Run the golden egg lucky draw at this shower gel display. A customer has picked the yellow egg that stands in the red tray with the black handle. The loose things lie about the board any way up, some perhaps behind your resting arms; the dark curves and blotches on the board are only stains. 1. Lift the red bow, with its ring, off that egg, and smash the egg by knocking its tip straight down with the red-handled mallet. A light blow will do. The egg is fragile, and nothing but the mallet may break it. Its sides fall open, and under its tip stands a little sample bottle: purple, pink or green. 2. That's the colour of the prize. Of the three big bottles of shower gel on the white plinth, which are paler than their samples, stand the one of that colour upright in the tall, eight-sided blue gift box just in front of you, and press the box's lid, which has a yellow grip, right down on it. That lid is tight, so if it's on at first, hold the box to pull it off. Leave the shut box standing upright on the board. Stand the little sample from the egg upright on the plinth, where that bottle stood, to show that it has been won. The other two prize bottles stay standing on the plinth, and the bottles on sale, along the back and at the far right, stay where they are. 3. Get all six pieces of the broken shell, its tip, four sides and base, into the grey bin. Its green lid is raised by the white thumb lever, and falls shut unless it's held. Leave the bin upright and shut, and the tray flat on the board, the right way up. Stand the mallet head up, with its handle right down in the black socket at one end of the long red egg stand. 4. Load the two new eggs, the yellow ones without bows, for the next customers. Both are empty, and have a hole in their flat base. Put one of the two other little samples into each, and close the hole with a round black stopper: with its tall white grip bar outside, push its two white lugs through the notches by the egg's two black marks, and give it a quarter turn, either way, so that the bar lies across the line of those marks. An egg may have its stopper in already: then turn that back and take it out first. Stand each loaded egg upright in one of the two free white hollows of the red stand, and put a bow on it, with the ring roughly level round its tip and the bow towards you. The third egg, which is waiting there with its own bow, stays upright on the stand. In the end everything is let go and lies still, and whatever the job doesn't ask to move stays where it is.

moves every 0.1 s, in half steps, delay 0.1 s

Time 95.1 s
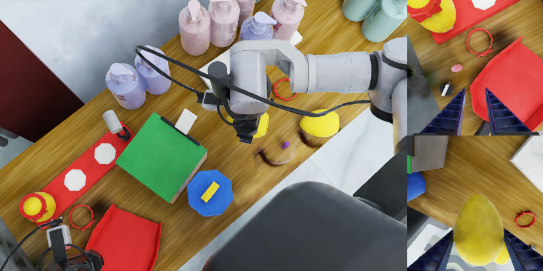C578 R529748308507600493526505596076e584666308 L426761231482594529594508533033e474689159

R463472478494520495490e454488516 L462504504489484488500
R457468467489530491490e444484518 L456510501483480483500
R465478480495518493490 L462502507491486489500
R466482481495520493490 L475514504494492492500
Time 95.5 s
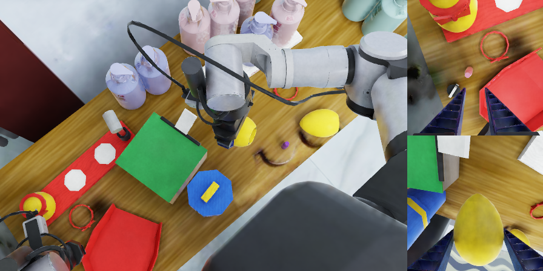C578 R521742302509599486543508590076e573665310 L418762232489597520590502543033e465688170

R457478473491530492490 L480530501492492491500
R440476468488536495490e444480509 L481538507495494496500
R442480473490536494490e447474512 L491546508
R445484481492536493490 L502532501498500499467
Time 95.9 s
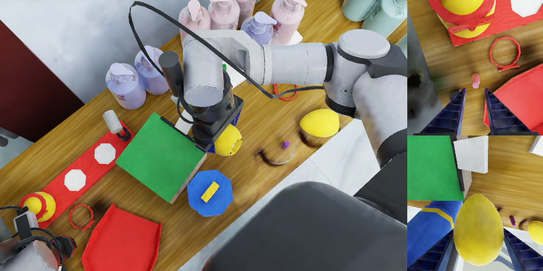C578 R512737296510597477563512577076e564664310 L414768233492598516588500547033e461687177

R442488478490536494490 L503510500498500499467
R440488477490536494490 L502500501500500500480
R440488477491536495490e457484497 L503500500500500500490
R443490474491536495490e463484500 L503500500500500500490
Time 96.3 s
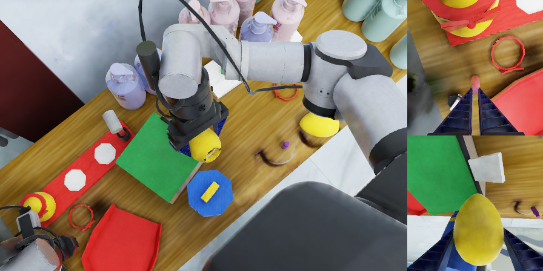C578 R501735292508595470579512560076e555663309 L414770234492598515588500547011e461687178

R446494477491536492490 L503500500500500500490e495496493
R445496468488536492490 Le494496495
R445496465488538495490
R451498465490534496490 L500482500
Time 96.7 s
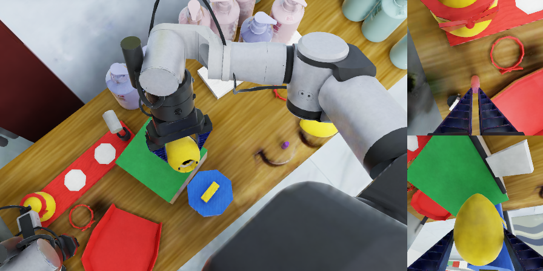C578 R488733285503592461594511532076e547661307 L414770234492598515588500547011e460687177

R461500466491528495490 L500468500
R470500471493522496490 L498466499
R482500484496512499490e494496500 L498480499
R485500487496510499490e494494500 L498484499
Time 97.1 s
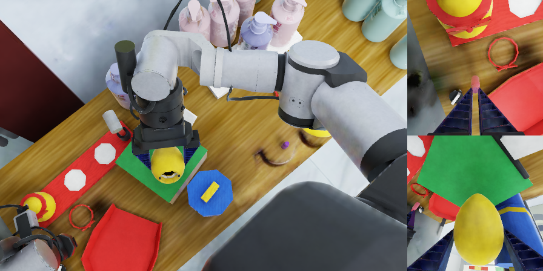C578 R481733279497590456599510514076e544663305 L414765234492598516588500547011e459686176

R488502489497510497490 L500482497
R488502487497510497490 L497482497
R488502487497510497490 L500486497
R488502489496508499490 L498488499
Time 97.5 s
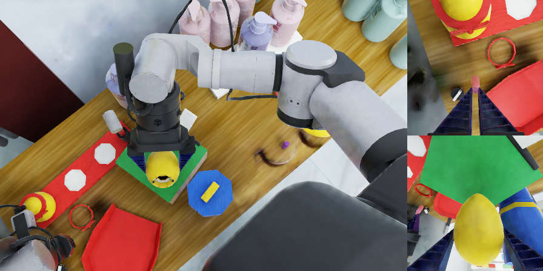C578 R479733277496589454599508507076e543662305 L414762234492598516588500547011e459686175

R489502491497506500490 L498490499
R491500489497506500490 L498490499
R491500489498506499490 L498488499
R491500489498506499490 L498490499
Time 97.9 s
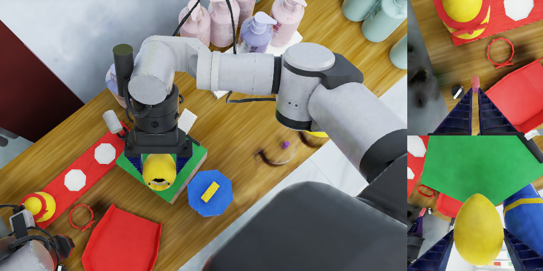C578 R477733276494588453600507502076e543663304 L414760234492598515588500547011e459686175

R494500495 L498494499
hold
hold
hold
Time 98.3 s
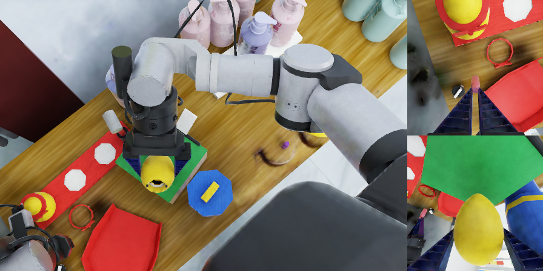C578 R476733275494588452600507500076e543663304 L414759234492598516588500547011e459686175

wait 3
R485502490498506509490 L521478500513498503490
R470502482497512519490 L541456502526496507490
R478502486498510517490 L540462500522496506490
R478500486498510517490 L540460503524496505490
R470500482497512521490 L544450507529496507490
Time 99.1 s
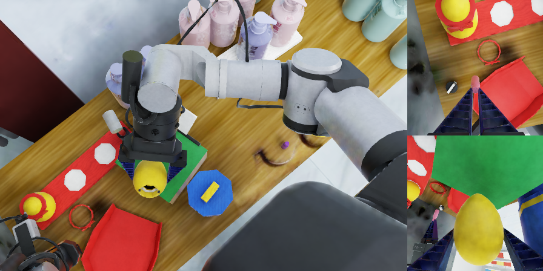C578 R472734272483586452599516494076e547666303 L420753233489596526587497549011e466688166

R478502486495510517490 L540460500523498504490
R478502486497512516490 L536456505526498504490
R472500483498514520490 L540448503530498505490
R479500482498510517490 L535458499524498503490e543486448
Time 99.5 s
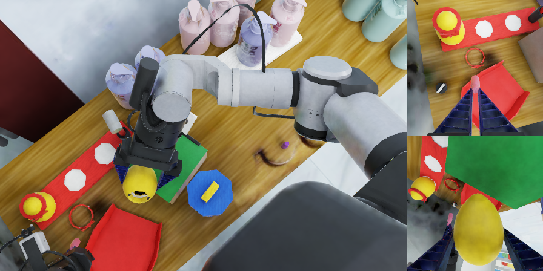C578 R465734268465581453594530484076e553671301 L429743235484587546586489550011e479688154

R479502484497510516490 L534456501524498503490e539480446
R469500484496512520490 L541448502530500502490
R476500482497510516490 L535458499523500501490
R476500482498510517490 L531458498523498501490
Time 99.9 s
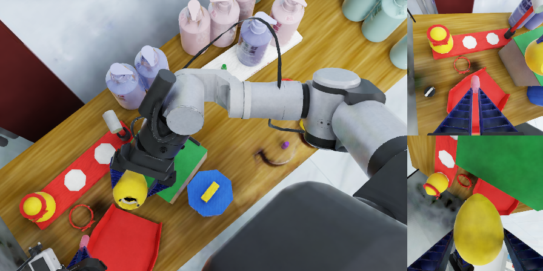C578 R460734265452575454588541475076e558676298 L437733235483577562586481547011e489684144

R470500479497514521490 L541446504530500502490
R476500479495510517490e520528465 L534460498524498503490e544462453
R480500483497508516490e513524467 L528466498521498500490e533460457
R479498487498510514490 L534468501520502499490
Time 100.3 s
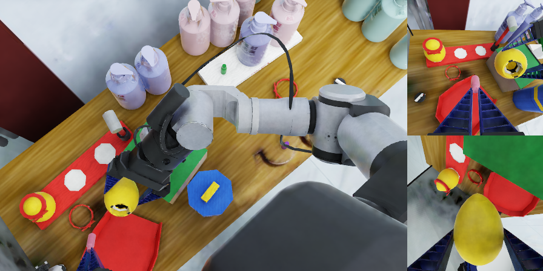C578 R455735262441568457580551469076e562681293 L442725235481565573586475545011e499679137

R483500485498508511490 L530472499517500502490
R483498485496506510490 L524478500514500502490
R489500491499504507490 L518484500511500499490e512476481
R489502491499504507490 L512492505508500499490e501486487
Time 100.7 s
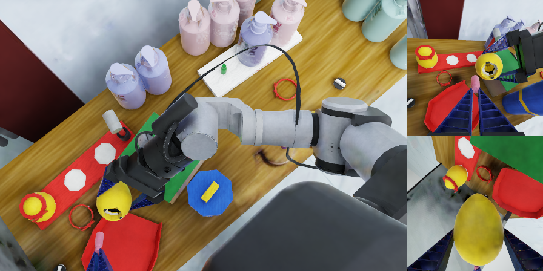C578 R451734260432561460573558463076e564684288 L448718235481555582586469540011e505673131

R488500489498506509490 L509498511
R489502488498506509490 L508502509503500500490
R492504491499504507490 L505502510506500500490
R491502489499504507490 L505502510
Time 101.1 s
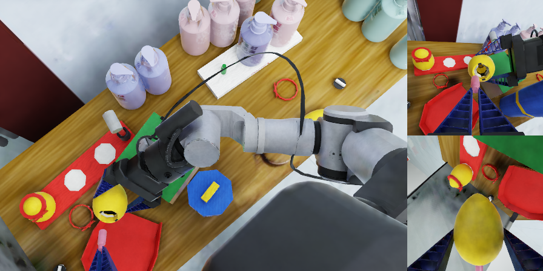C578 R448734258426556463568562460076e565686285 L450718237481551584586468539011e505671130

R492502491498504506490 L505504507
R491502489499502504490e500500500 L506500508503500500490
R494502492e499496507 L505500507e495496496
L502500504e494496495
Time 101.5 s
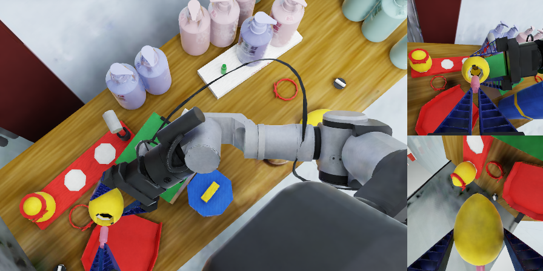C578 R446734257423553464564564458076e566687283 L451718238481550585586467538011e506671130

R503504500
hold
hold
L497514516
L489528530501502498490
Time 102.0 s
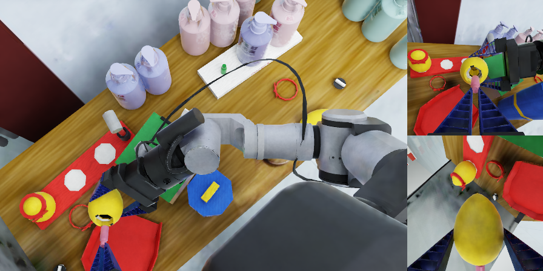C578 R446734256423553464564564458076e565686284 L451718239481550585586467538011e505672130

L491532540
L494532540
L498532541e478528528
L496534541e473526527
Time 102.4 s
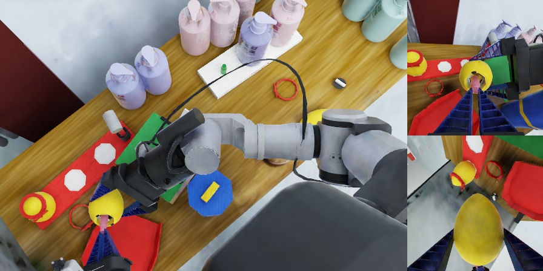C578 R446735256423553464564564458076e565686284 L449724246482549585586466538011e501678136

L499520526501502498514
L501506508501500498506
hold
hold
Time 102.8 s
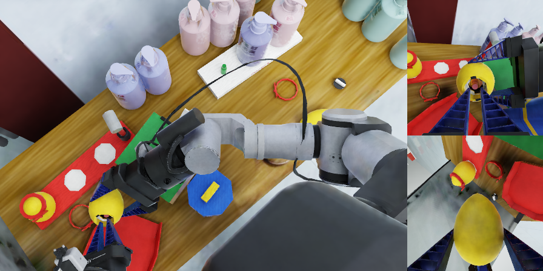C578 R446735256423553464564564458076e565686284 L449728250483549585586465537018e498680138

hold
hold
hold
L505470464500500500511
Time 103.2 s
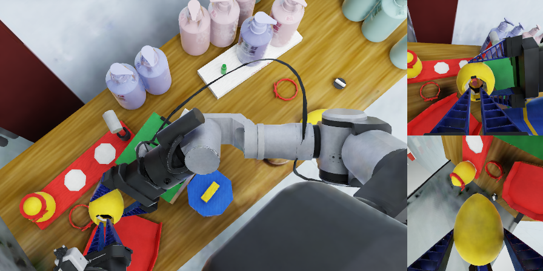C578 R446735256423553464564564458076e565686284 L449728250483549585586465537017e499679137

L509440426500500500511
L502458443499500502507
L499488480
L498498499
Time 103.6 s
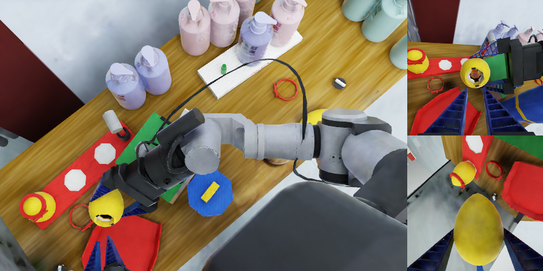C578 R446735256423553464564564458076e565686284 L450721241483549585586465537027e500672130

hold
hold
L496510499495504503500e493504505
L486542495485510511500e482518514
L470582489470518519500e468534530
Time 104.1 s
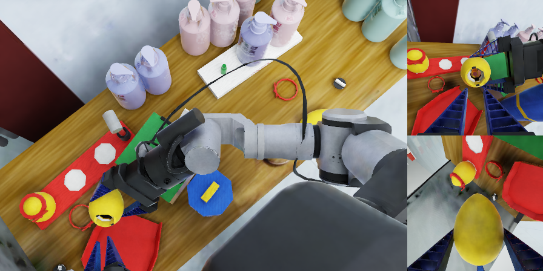C578 R446735256423553464564564458076e565686284 L450721241484550585587466537027e500672130

L455614482456524526500e455546548
L436628476447530530500e442552563
L424634465438532528500e434552575
L415622457432532526500e431548588
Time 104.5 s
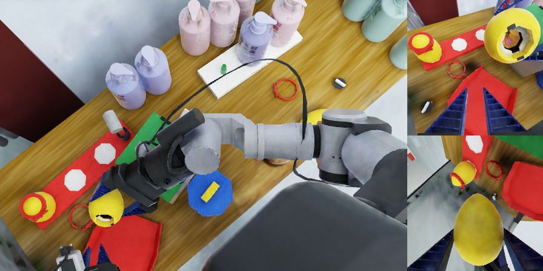C578 R446735256423553464564564458076e565686284 L439746235486575565597498524027e489682141

L412600449432530523500e432538592
L414572449434526517500e435528592
L424546450438522513500e439518588
L436520460448518508500e450508578
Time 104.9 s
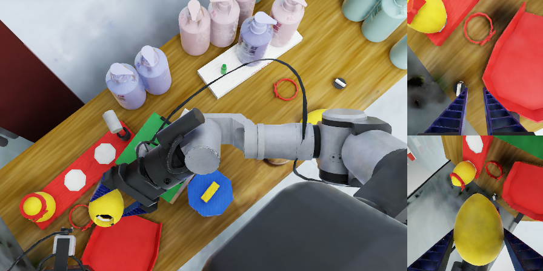C578 R446735256423553464564564458076e565686284 L420765223482595525598519498027e476689158

L454506470461512505500e463504561
L473500485476506503500e478500537
L494500495492502501500e491500516
hold
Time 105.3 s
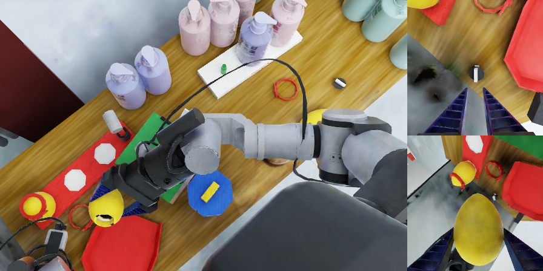C578 R446735256423553464564564458076e565686284 L412766217479598504597521486027e469690168

hold
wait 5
L494524500498500499492
L490548502498500499492
L490552502500500500495
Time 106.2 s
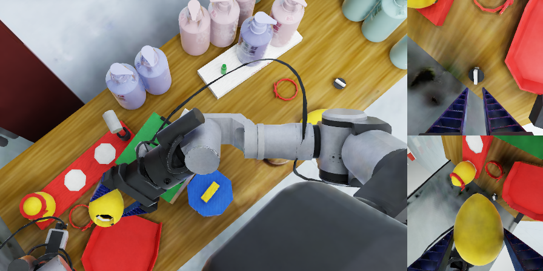C578 R446735256423553464564564458076e565686284 L411769217479598503597521486022e469690169

L493548502e481494507
L496528499498500499480e480494501
L495508496497500500480
L499498502500500500492
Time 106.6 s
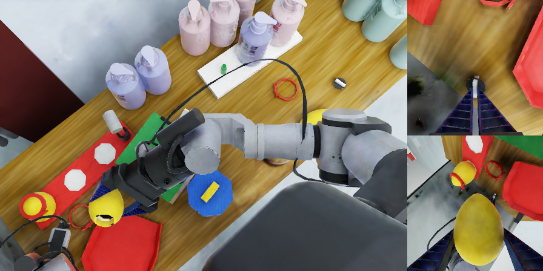C578 R446735256423553464564564458076e565686284 L410777218480598503597521486008e466689171

L500500500500500500494
L500500500500500500494
L500500497500500500494
L508460497
L515422498
L506442502
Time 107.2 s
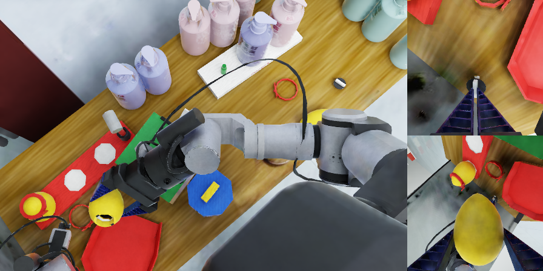C578 R446735256423553464564564458076e565686284 L412772217480598503597520485007e467689170

L499480502
L500500494
L498498496
L497498497
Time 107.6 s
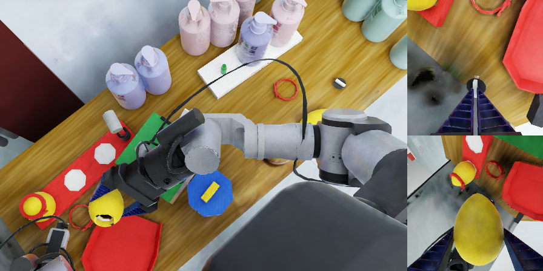C578 R446735256423553464564564458076e565686284 L412767218480598503597521485007e468689168

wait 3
R500500503498502499490 L516476509508488494494
R502500507 L535454518516478490494
R502500507498502499490 L525464517514484493494
R502502507498502496490 L528466514512484492494
R503502505497500495490 L538454520518478489494
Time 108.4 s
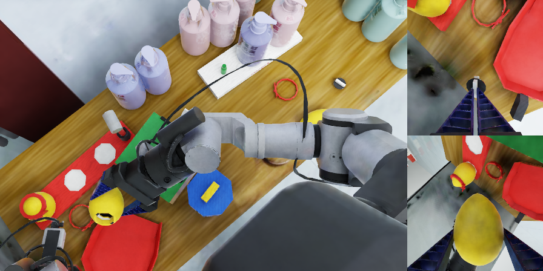C578 R446735257424554464565563456076e565686284 L417760220484598509599516498007e470689166

R500500506 L528464517514486493494e506498484
R502502510498502496490 L524464515514484493494e499496483
R503504508498502493490e498492517 L533454521518478489494
R502502507e498492517 L524464518512486492494
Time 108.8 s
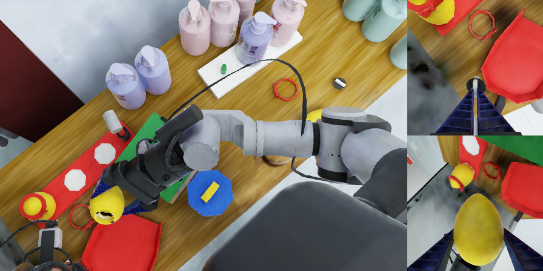C578 R447735258425555464566560455076e565686285 L424752224489598518599509514007e472690164

R502500504500500497490 L521464521512484492494
R503502505498502496490 L529452531518476489494e494496489
R502502504 L519464524514484493494e483490480
R500500506498500496490 L514466520511488494494
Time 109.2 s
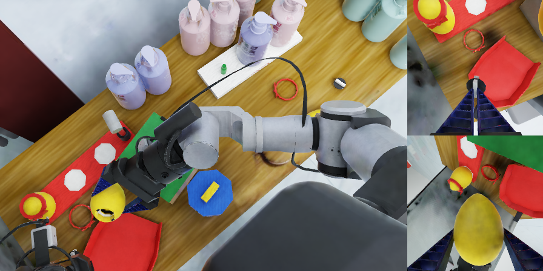C578 R447735259426557464567558454076e564685287 L429744229492596527596500528007e473690164

R502500507 L525454532516478488494
R501500508 L514464526512484492494e486494495
R503504508498502496490 L516466527512486492494e482490484
R505504510497502495490 L523458531515480489494
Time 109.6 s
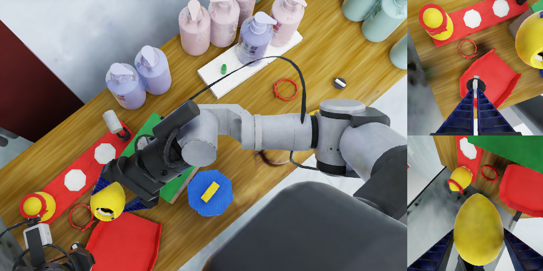C578 R447735259427558463568556453076e564684288 L432736234495594535591490539007e472689163

R504504511498502493490 L532452539522476487494
R504504511497502492490 L531452538526474488494e518502486
R502502513497502495490 L533460532525476490494e519496469
R502502513497502495490 L536466526524480491494
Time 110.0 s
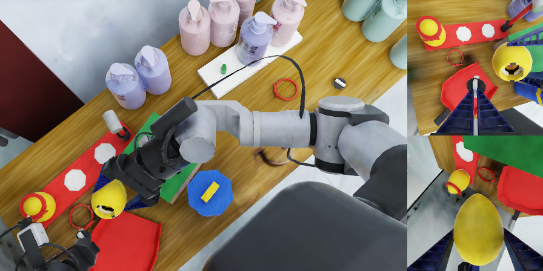C578 R448735260429560462570552451076e563684289 L438728240496588547583477551007e474690162

R503504508 L527480518515488495494
R502502507500502497490 L519484514512488495494e514494475
R502504507498502496490 L520482517515486495494e511492470
R502502507 L525484514515488495494
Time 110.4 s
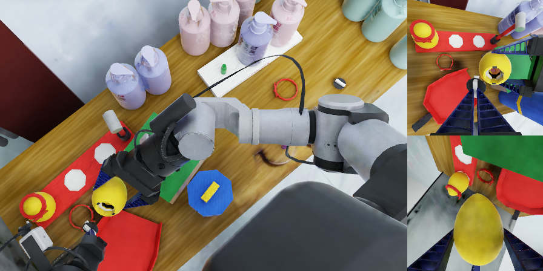C578 R448735262431561462571549450076e563683289 L443722245493581558574465558007e479689157

R500502506 L518490510510492495494
R503502505498500496490 L512496513504496498494
R503502505e498494511 L510500516e490496494
R502502507 L511500518e485494490
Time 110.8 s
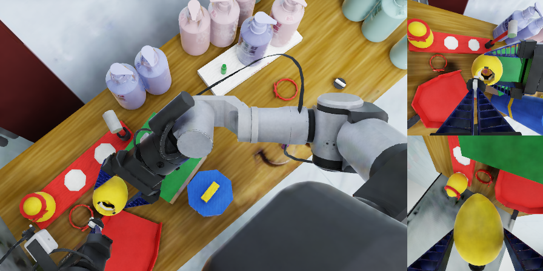C578 R448735262432562461572548449076e562683290 L446721247492578562570460559007e482689155

R502504504 L508502512503500500494
R500504503500502497490 L508502512
R502502504 L508504509
R503502503 L506502511
